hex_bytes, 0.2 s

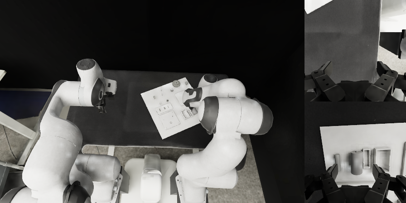R 308 1092 561, 0 100 0, -93 0 -36, 68. L -245 859 458, 0 100 1, -3 1 -100, 85. Camera 1177, 1 88 48, 100 -1 0

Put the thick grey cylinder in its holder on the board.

7D58108E18008007F26C6800800800800800800001
